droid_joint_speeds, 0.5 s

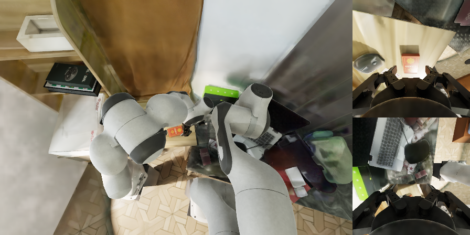R joints 0 -39 -1 -154 0 113 45, 323 -235 288, -4 1 -100, -100 2 4, 85. L joints -54 15 16 -137 7 128 -27, 334 15 56, -21 37 -91, -87 -49 0, 85. Camera -3 -39 1055, 37 9 -92, 25 -97 1

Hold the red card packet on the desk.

[0.00, 0.00, 0.00, 0.00, 0.00, 0.00, 0.00, 0.00, 0.02, 0.19, -0.01, -0.01, -0.04, 0.20, 0.02, 0.14]
